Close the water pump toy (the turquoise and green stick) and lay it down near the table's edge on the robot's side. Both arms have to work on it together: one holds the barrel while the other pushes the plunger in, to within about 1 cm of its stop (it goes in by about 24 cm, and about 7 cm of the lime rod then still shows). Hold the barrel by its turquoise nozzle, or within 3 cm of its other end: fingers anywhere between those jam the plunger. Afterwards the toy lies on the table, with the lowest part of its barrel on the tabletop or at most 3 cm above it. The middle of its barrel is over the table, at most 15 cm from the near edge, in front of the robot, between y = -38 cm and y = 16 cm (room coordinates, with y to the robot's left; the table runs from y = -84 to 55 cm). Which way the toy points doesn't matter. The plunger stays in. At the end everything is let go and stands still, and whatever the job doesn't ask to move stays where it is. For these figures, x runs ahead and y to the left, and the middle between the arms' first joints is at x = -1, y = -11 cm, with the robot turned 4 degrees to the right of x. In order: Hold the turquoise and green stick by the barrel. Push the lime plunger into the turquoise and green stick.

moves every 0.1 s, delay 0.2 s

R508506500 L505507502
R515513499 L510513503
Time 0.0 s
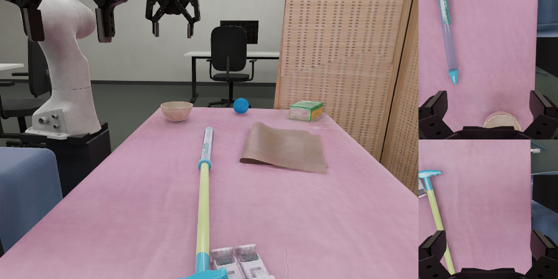C519 R456505347499600499402499518085e343417368 L475504472497600499401497514085e362417491

R528525499 L518526507
R535531499500499500500 L522532508
R542538499500497500500 L526539510500499499500
R543541498501496500500 L528542509
R543544498501496500500 L527545510501498499500
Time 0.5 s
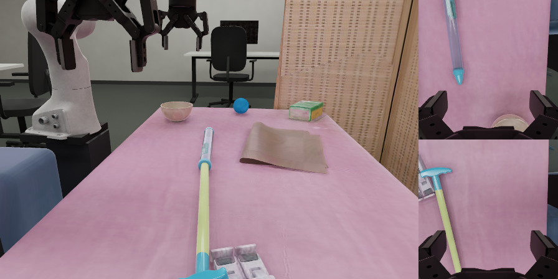C519 R470518346499600498401499516085e360413365 L484517475497600499401497513085e374414490

R541544498501495499500 L526546509501497499500
R537546499501494499500 L525547508501497499500
R535547498501494499500 L523549508501497499500
R528546498501495500500 L519547506
R523542499501495500500 L515543505500498498500
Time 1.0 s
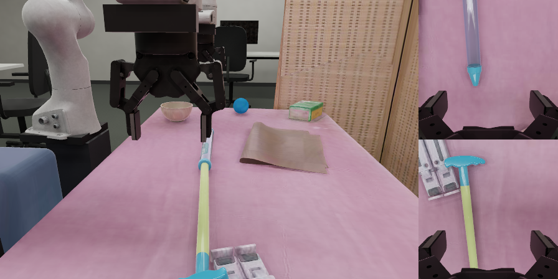C519 R489542345500600499400500506085e391412360 L496542480499600500400499508085e400411487

R514535500500497500500 L509535503
R510530500500498499500 L506531502
R505522500 L503523500
R503517500 L503517500
R501507500 L501508499
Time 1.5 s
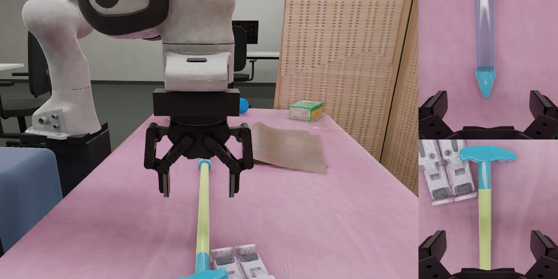C519 R496560345500600500400500501085e409418358 L500560481500600500400500506085e419414485

R501502500 L501502499
hold
hold
hold
hold
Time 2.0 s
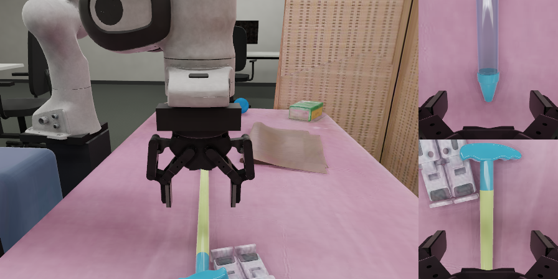C519 R496561345500600500400500501085e413420357 L501562481501600500400501507085e424416484

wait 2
R501510500500500500491 L500510500500499500491
R501519500500500500491 L500519501500499500491
R502525500500500500481 L501525501500499500481
R503521500500500500488 L503520501500500500488
R503513500500500499491 L503513501500500499491
R502508500 L502509501
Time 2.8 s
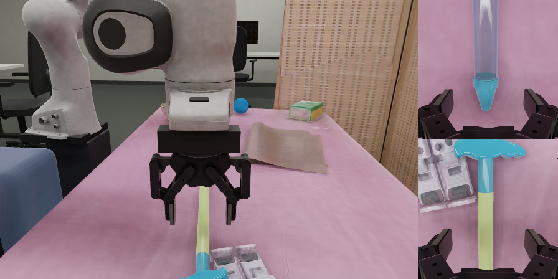C519 R496570345499600500400499501065e418422356 L500570481500600500400500506064e429418483

R501508500500500500490 L500509500500500500490
R500508500500500500490 L500508500500500500490
R502509500500500500490 L501508500500500500491
R501509500 L501509501
R501506500 L501507500
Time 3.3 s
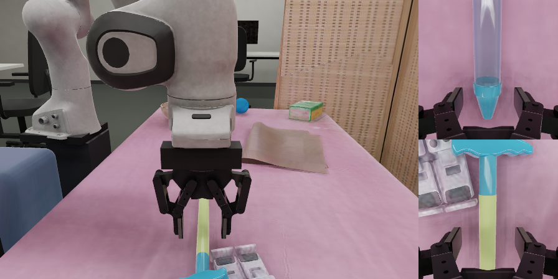C519 R497574345500600500400500501054e421425356 L501573481500600500400500505054e433420483

R501504500500501499492 L502505500500500499492
R501504500500501500492 L501504500500500499492
R500504500500500500460 L500504501500500500460
R501503500500500500460 L499503501500500500460
R501500500500500499460 L501501500500500500460
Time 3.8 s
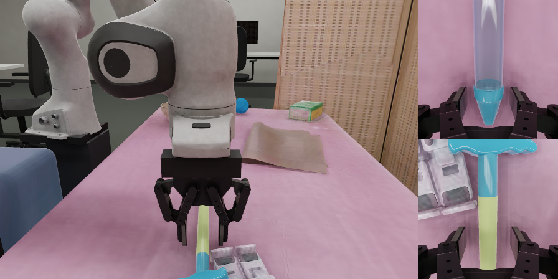C519 R496576345499600500400499501043e423426356 L501576481500600500400500505043e436421483

R501500500500500500466 L501500500500500500467
R500500500500500500475 L500500500500500500471
R500500500500500500482 L500500500500500500471
R500500500500500500483 L500500500500500500471
R500500500500500500483
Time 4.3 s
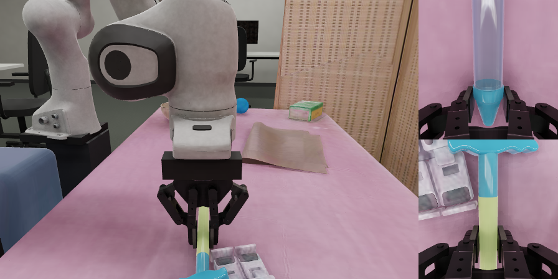C519 R497576345500600500400500501017e422425356 L501576481500600500400500505029e435421483

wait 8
R500493500 L500493500
R500486500 L500486500
R499478509 L500478500
R498476517 L499476501
R498481534 L499481500
R498485544 L498486497
R498494550 L499494496
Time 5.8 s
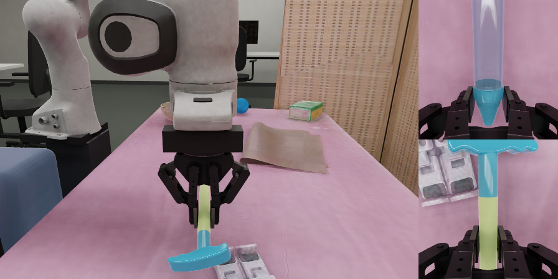C519 R497566350500600500400500501017e417422358 L501566483500600500400500505029e428418484

R498498549 L499498496
R499501548 L499501496
R499501549 L500501496
R500500549 L500501496
R500500549 L501501497
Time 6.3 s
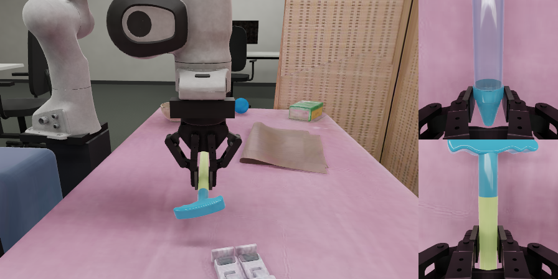C519 R497565375500600500400500501017e415421365 L501565482500600500400500505029e425416484

R500500546 L501501497
R500500543 L501501496
R500500537 L501501496
R500500533 L501501496
R501500527 L501501497
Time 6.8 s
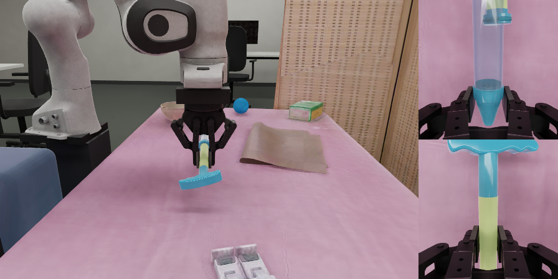C519 R497565396500600500400500501017e417422371 L501565482500600500400500506029e425416484

R501500523 L501501497
R500500517 L501501497
R500500513 L500501497
R500500508 L500501497
R500500505 L500501497
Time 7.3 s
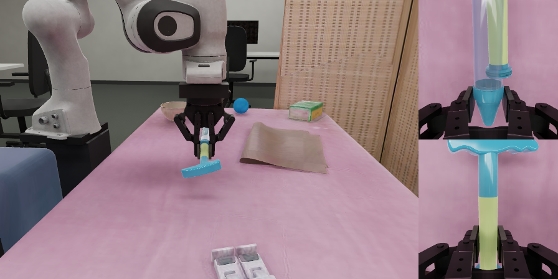C519 R497565405500600500400500501017e418423374 L501565482500600500400500505029e425416484

R500500503 L501501497
R500500503 L501501497
R500500503 L501501498
L501500498
L501500498
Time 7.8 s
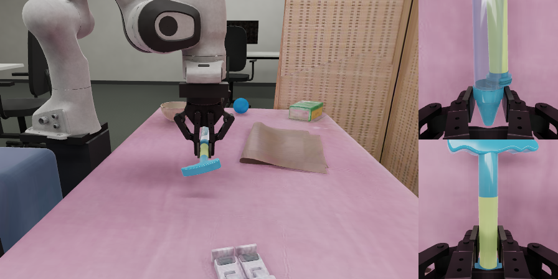C519 R497565406500600500400500501017e417423375 L501565482500600500400500505029e425416484

L501500498
R493500497 L495500494
R487500493500501500490 L490500490500501499490
R475500485500502500490 L481500482500502499490
R468499482500503499490 L477499479500503499490
R460500478501504499490 L471499474500504500490
R456499476501504499490 L468499472500504499490
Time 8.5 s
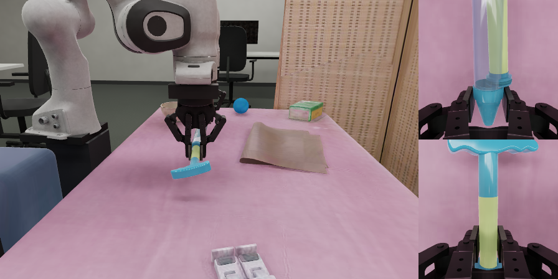C519 R489565401499600499400499504017e412420373 L494565477500600500400500508029e421415483

R454500474501504499490 L465500470500504499490
R455500475501504499490 L465500470500504499490
R458501477501503499490 L468501472500503500490
R461501478500503499490 L470502473500503500490
R466503481500503499490 L474504476500503499490
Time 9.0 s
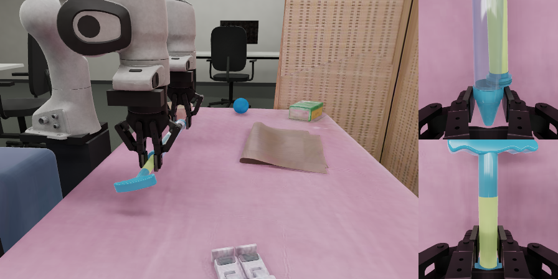C519 R466566388499600500401499511017e399414369 L477565463500600500401500515029e413412481

R468505484500503499490 L476506478
R478512488 L483512484500502499490
R484516491501501500490 L488516487
R493519496 L496519492
R498518499 L499518495
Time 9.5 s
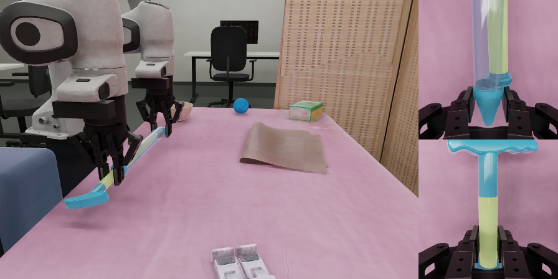C519 R451570380500600500401500515017e394413367 L465570455500600500402500519029e412413478

R501512501 L502513497
R501508502 L502509497
R500503501 L502504497
L501501497
L502500497
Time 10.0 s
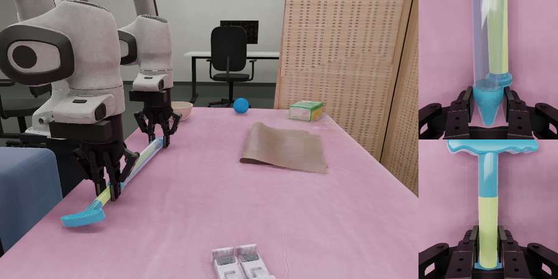C519 R451576380499600500401499515017e402415368 L465576454500600500402500519029e421415476

L501500497
L501500497
L501500497
L501500497
L501500497
R500500502500500499527 L501500497499500500521
R500500502500500499527 L501500497499500500521
R500500502500500499527 L501500498500500500521
R499500498500501500519 L500500500500500500514
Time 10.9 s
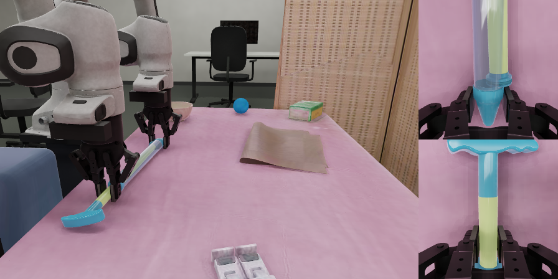C519 R451576380500600500401500515025e403415368 L465576454500600500402500519036e421415476

R499501496500501500511 L500500501500500500505
R499501497
hold
hold
hold
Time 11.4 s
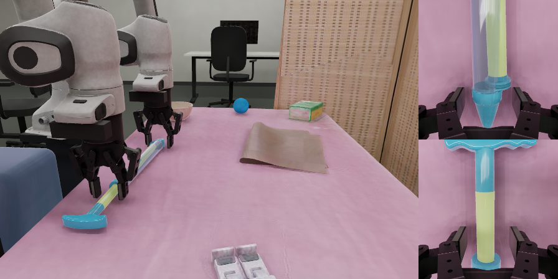C519 R451576380500600500401500515044e403415368 L465576453500600500402500520050e421415476

hold
hold
hold
hold
R500491500500500500540 L500492501500500500535
R500483500500500500540 L500484501500500500535
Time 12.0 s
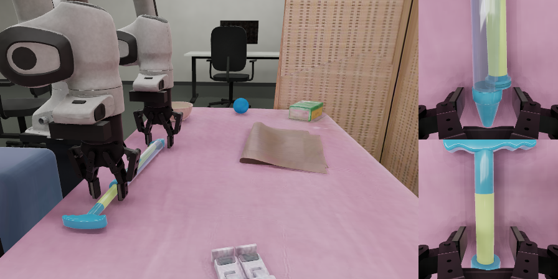C519 R451576380500600500401500516044e399414368 L465576453500600500402500520050e418415476

R499468500500500500539 L499470501501500500532
R498461501500500501531 L499462499501500500523
R498455501500500501522 L499456498500500501514
R498454501500500501514 L498454499500500501505
R498461500500500500506 L498462500
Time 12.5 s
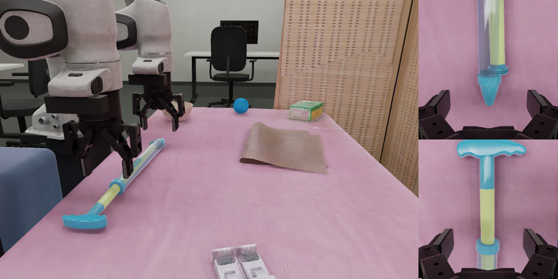C519 R451561380500600500401500516079e382411366 L466561454501600500402501519085e400411480

R498470500 L498470500
R498486501 L499487499
R499496501 L500497499
L500502499
hold
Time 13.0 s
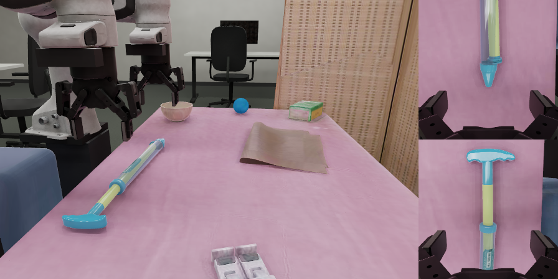C519 R451548380501600500401501515085e362411363 L465548454501600500402500519085e381411486

hold
hold
hold
hold
hold
